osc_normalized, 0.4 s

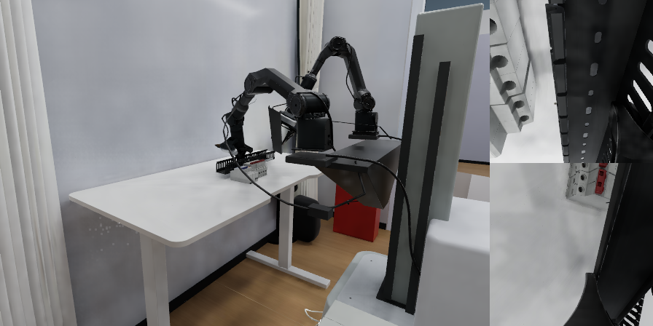R 310 -83 150, 36 27 -89, 90 15 41, 51. L 457 8 48, 9 -32 -94, 99 -3 11, 3. Camera -316 1052 314, 57 -79 -21, -81 -58 0

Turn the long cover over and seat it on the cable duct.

[0.277, -0.024, 0.135, 0.319, -0.138, 0.098, 0.80, -0.083, 0.013, -0.085, 0.001, 0.002, 0.002, 1.00]
